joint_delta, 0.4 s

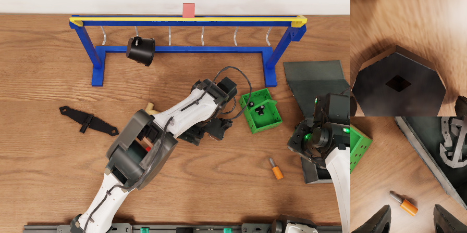R joints -9 71 51 -58 6 24, 225 -311 139, 18 -17 -97, -57 -82 3, 40. L joints -45 133 100 -62 -11 65, 326 -17 17, 7 19 -98, -94 33 0, 89. Camera 42 35 898, 34 -1 -94, 0 -100 0

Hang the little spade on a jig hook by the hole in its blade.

R907371383549630658501 L502501499504500509437
